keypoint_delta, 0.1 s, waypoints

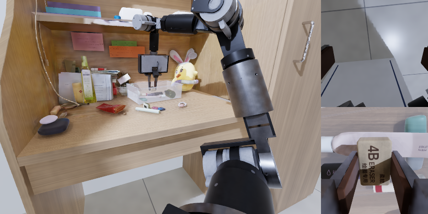R -43 147 790, -6 99 14, -93 -1 -37, 24. L -355 315 -153, -3 100 -5, 28 -4 -96, 74. Base. Head -62 17. Camera 215, 0 31 95, 100 1 0

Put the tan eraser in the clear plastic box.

R500519500493500497506500503 L500500500499500500499500500 B500500500 E501500
